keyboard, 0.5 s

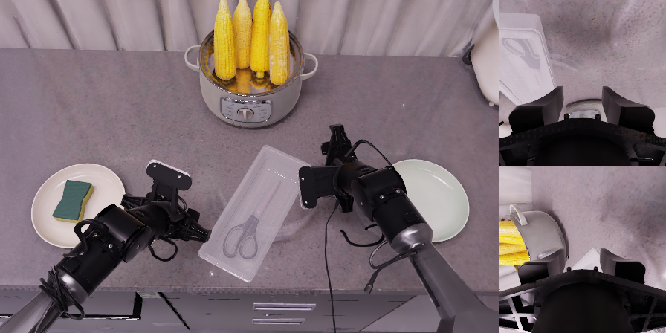R 162 720 416, -14 74 66, 16 67 -72, 50. L -123 725 309, 21 84 51, -91 -2 42, 50. Camera 856, 1 87 49, 100 -1 0

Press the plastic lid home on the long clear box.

R> d16 r4 s7 e1 L> a16 r4 s4 i1 q2 l1 x1
